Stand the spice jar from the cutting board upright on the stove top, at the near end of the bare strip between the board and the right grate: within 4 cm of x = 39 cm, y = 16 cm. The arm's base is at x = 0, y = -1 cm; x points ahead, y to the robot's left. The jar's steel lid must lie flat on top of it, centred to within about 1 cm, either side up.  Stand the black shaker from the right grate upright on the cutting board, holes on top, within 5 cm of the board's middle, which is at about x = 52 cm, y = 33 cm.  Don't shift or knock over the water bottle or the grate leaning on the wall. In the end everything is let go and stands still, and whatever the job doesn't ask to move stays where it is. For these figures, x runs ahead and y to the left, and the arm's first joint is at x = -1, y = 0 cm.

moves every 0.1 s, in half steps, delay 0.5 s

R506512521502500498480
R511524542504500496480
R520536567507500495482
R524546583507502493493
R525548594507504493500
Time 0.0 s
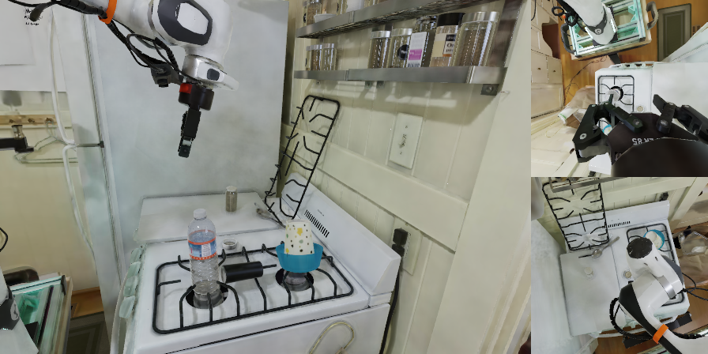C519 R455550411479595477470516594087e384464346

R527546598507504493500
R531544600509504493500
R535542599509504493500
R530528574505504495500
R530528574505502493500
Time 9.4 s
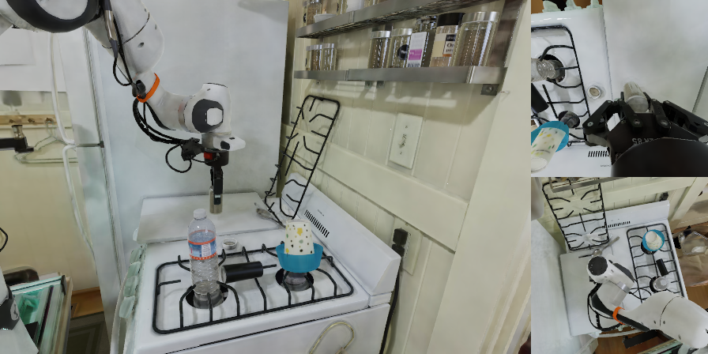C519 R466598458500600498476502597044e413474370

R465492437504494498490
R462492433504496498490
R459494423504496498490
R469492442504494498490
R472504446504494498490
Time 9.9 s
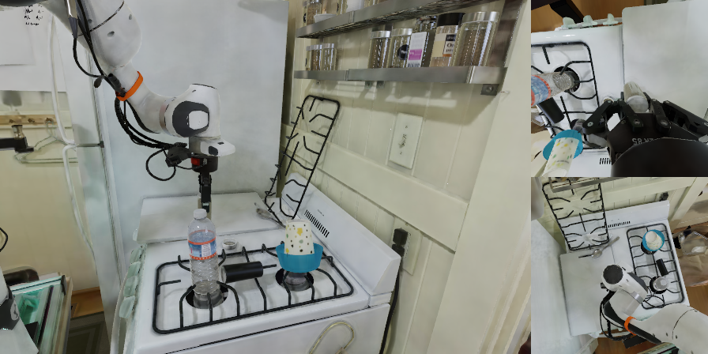C519 R460598444499600498476502597044e404469362

R477514457506494499490
R479522459506494499490
R485518470504496498490
R492520485504496498490
R498518500504496498490
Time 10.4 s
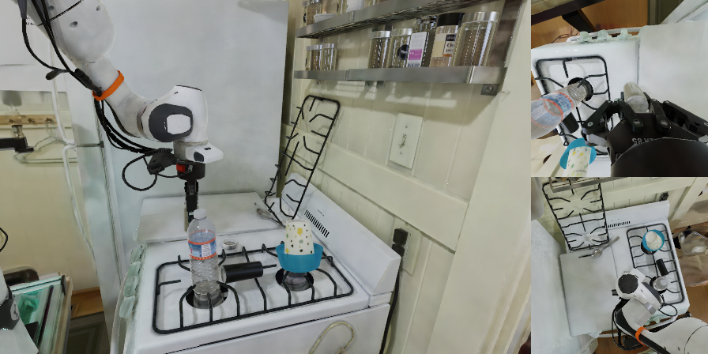C519 R454599432499600498476502597044e396466356

R501518508504494498490
R505518511504494500490
R505518513504494500490
R506520515502494500490
R506522515502494500490
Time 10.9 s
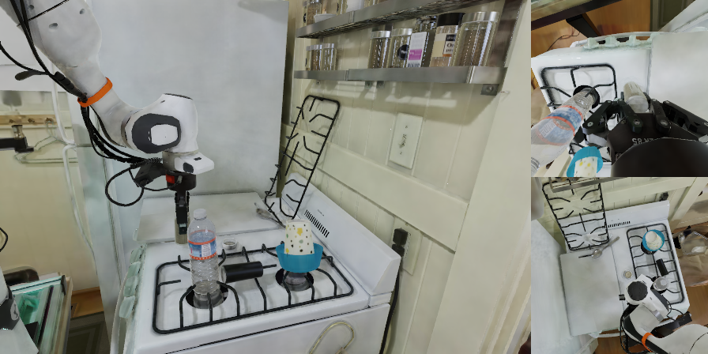C519 R451604425499600498476502597044e392465354

R508524517
R508522515
R508516515
R508510515
R510506515
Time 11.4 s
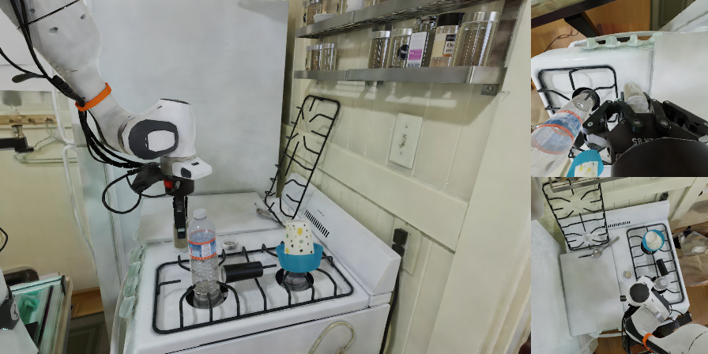C519 R450607424500600499476501597044e393465354

R510504515
R508504515
R507502513
R505500513
R503500508
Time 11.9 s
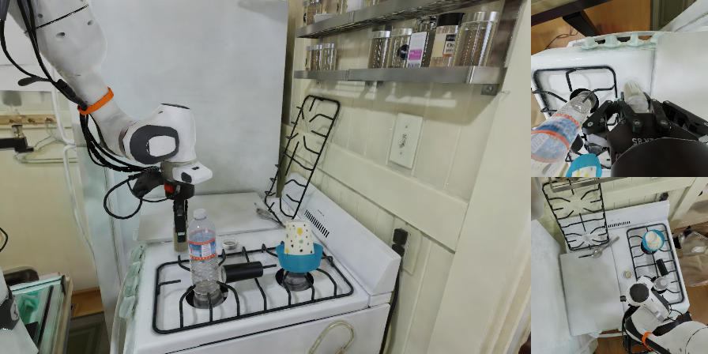C519 R450609424500600499475501597044e395466356

R502500504
hold
hold
hold
hold
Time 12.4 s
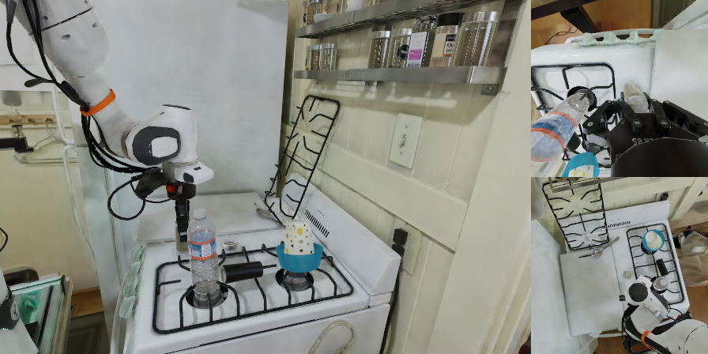C519 R451610426500600500474500597044e397466356

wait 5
R498498498500500500517
R498498498500500500517
R498498498500500500517
R498498498500500500510
hold
hold
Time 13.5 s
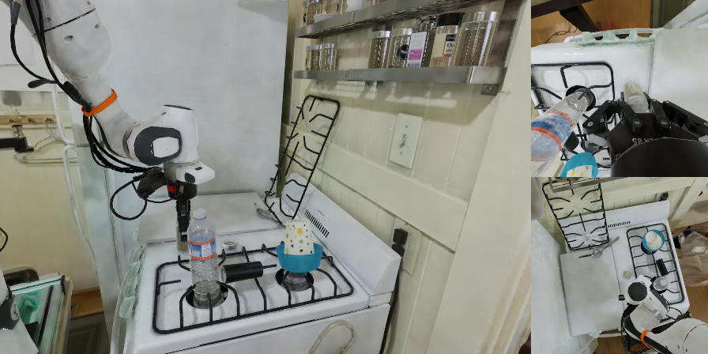C519 R451610426500600500474500596044e397466357

hold
hold
hold
hold
hold
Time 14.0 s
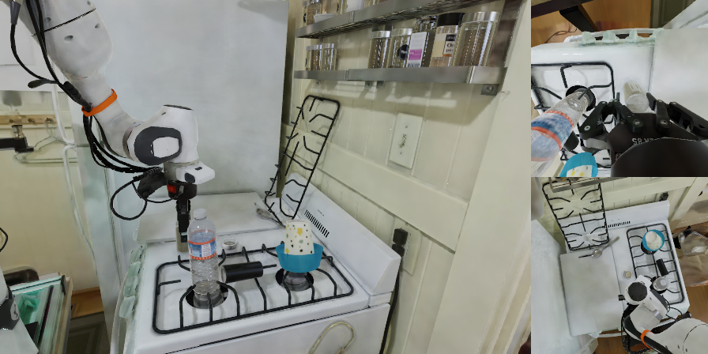C519 R451610426500600500473500596061e397466356

R496500498
R496476498
R496452498
R514416504
R529390509
R556418519
R578456525
R591498527
R574520523
R579540527
R585550532
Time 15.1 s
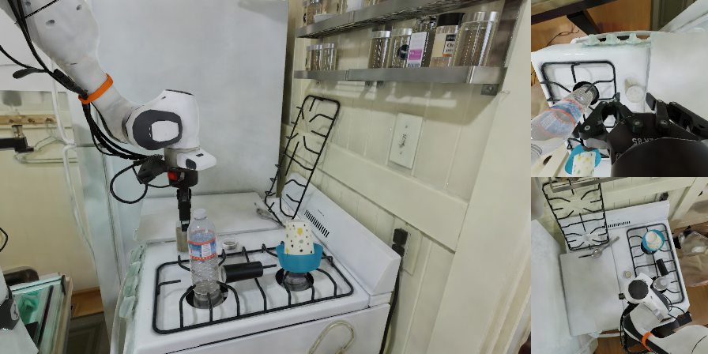C519 R454597426501600499473501596060e392465353

R591552535
R579546531
R567552530
R557552527
R549552526
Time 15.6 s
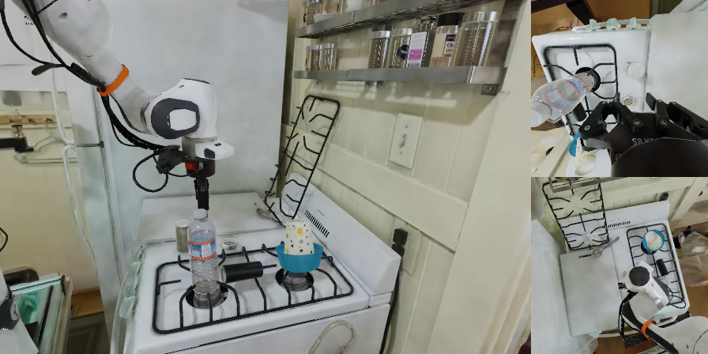C519 R466596428501600500474500596060e397466355

R546550523
R542544523
R538538521
R534534518
R530534516
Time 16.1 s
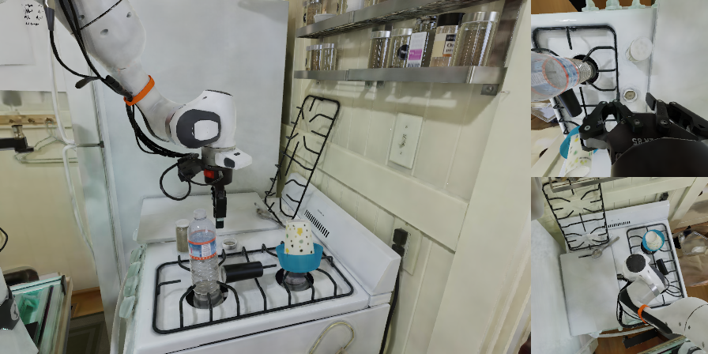C519 R474601430499600499474500596060e407469359

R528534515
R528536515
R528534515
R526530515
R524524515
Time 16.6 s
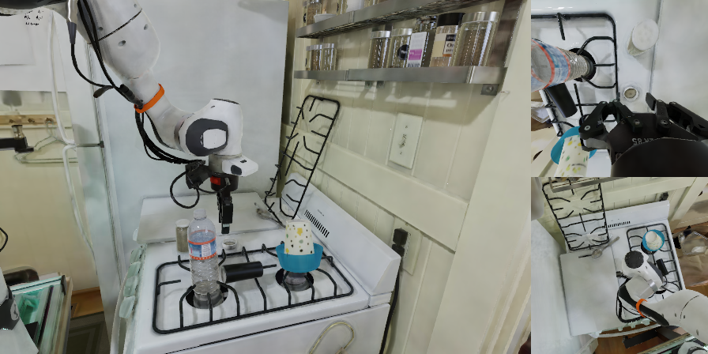C519 R478606432498600499473500596060e412471362

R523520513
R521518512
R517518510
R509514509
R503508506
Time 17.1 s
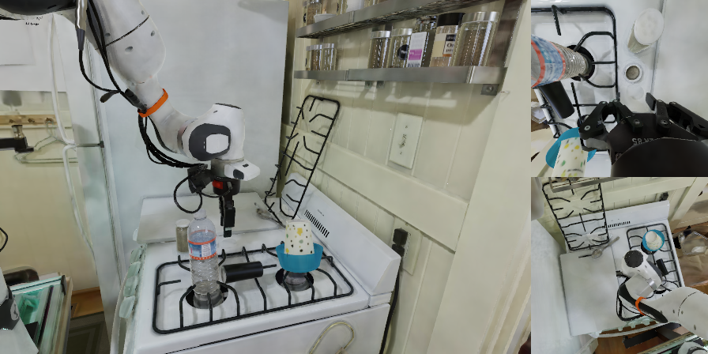C519 R479609432498600499473500596060e415473363

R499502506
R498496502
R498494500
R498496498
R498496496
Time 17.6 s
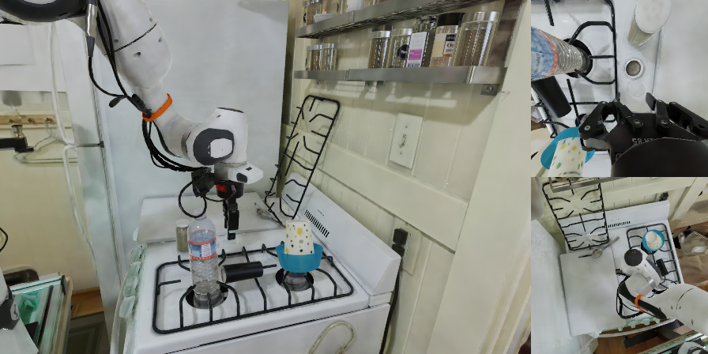C519 R482611433500600500473500596060e417474364

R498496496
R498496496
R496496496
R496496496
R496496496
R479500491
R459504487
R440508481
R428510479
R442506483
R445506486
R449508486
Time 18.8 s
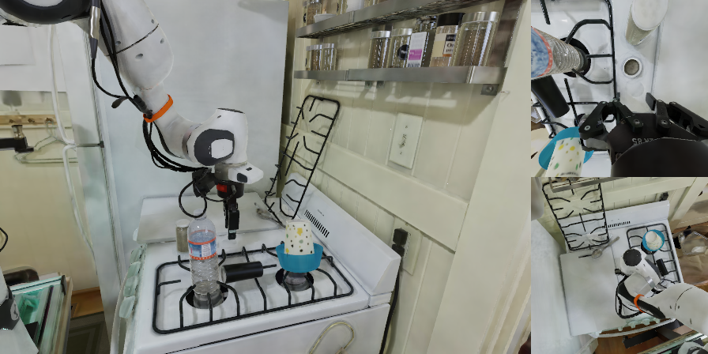C519 R481611434500600500473500596060e417474365

R459508489
R469516492
R480520496
R486524498
R490520499
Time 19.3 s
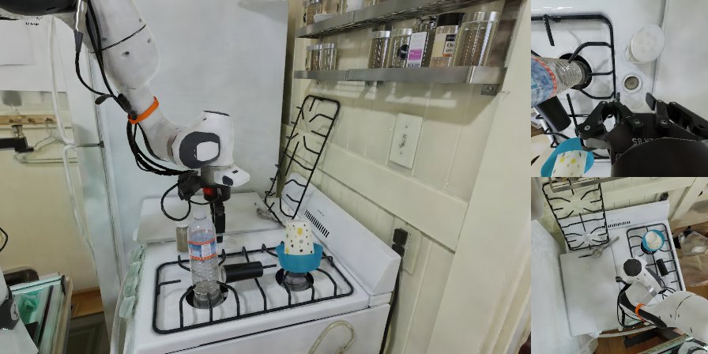C519 R472613431500600499473501596060e413472364

R492524501
R494526503
R496530504
R498530504
R498530504
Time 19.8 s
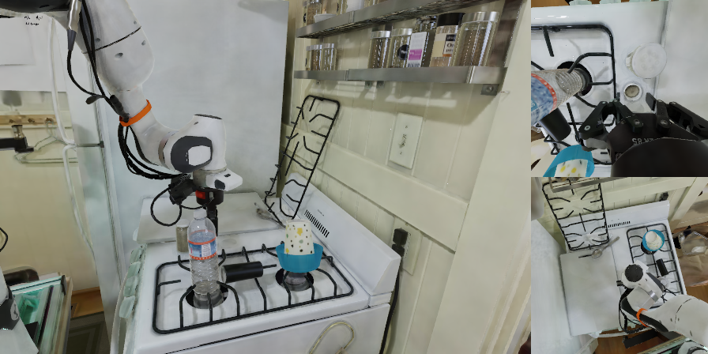C519 R468615430500600499473501596060e412472363

R498524504
R498520504
R500516504
R500514504
R500512504502502500460
